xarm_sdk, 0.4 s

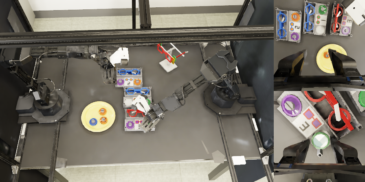R -134 -53 27, 12 14 -98, 74 -67 0, 51. L 17 106 235, 1 -33 -94, -100 -6 1, 51. Camera -628 38 1175, 52 -3 -86, -5 -100 0
right.set_servo_cartesian([-134.4, -52.8, 27.5, -179.8, -10.4, 48.1])
right.set_gripper_position(683)
left.set_servo_cartesian([17.1, 106.1, 234.6, 179.7, -19.6, -86.7])
left.set_gripper_position(687)

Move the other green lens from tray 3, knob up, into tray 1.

right.set_servo_cartesian([-134.2, -52.5, 27.4, -179.7, -10.5, 47.7])
right.set_gripper_position(122)
left.set_servo_cartesian([17.2, 106.2, 234.6, 179.7, -19.6, -86.7])
left.set_gripper_position(377)
